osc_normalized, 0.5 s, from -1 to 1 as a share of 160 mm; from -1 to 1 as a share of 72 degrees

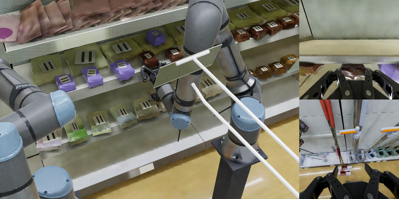R 379 -426 328, 49 -1 -87, -2 -100 0, 87. L -530 206 32, -97 0 24, 0 -100 0, 61. Camera 716 -355 1080, -66 30 -69, 41 91 0

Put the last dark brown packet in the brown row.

[0.000, 0.000, 0.000, 0.000, 0.000, 0.000, -1.00, 0.000, 0.000, 0.009, -0.001, -0.002, 0.000, -0.99]
